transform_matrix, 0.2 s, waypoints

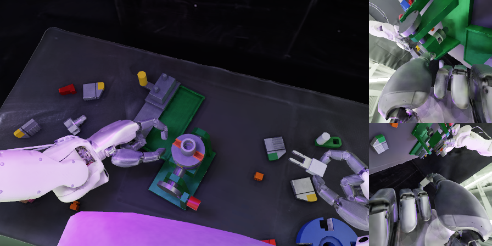R 396 -215 204, 31 84 -45, -95 32 -4, 21, tips -42 -79 197, -41 -109 199, -21 -75 99, -2 -79 92, 15 -87 82. L 409 108 114, 11 -85 -51, 98 18 -8, 22, tips -44 81 196, -43 111 196, -20 75 102, 0 77 96, 19 83 84. Camera 187 3 796, 38 9 -92, 24 -97 0
right matrix: -0.110 -0.946 0.305 0.396 -0.441 0.322 0.838 -0.215 -0.891 -0.042 -0.452 0.204; gripper: 0.021; thumb: -0.042 -0.079 0.197; index: -0.041 -0.109 0.199; middle: -0.021 -0.075 0.099; ring: -0.002 -0.079 0.092; little: 0.015 -0.087 0.082
left matrix: -0.158 0.981 0.112 0.409 0.494 0.177 -0.851 0.108 -0.855 -0.079 -0.512 0.114; gripper: 0.022; thumb: -0.044 0.081 0.196; index: -0.043 0.111 0.196; middle: -0.020 0.075 0.102; ring: 0.000 0.077 0.096; little: 0.019 0.083 0.084

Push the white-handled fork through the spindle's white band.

right matrix: -0.139 -0.937 0.320 0.396 -0.428 0.348 0.834 -0.213 -0.893 -0.022 -0.450 0.194; gripper: 0.000; index: -0.040 -0.108 0.198
left matrix: -0.157 0.981 0.113 0.409 0.495 0.177 -0.851 0.108 -0.855 -0.078 -0.513 0.114; gripper: 0.024; thumb: -0.044 0.082 0.195; ring: 0.000 0.077 0.095
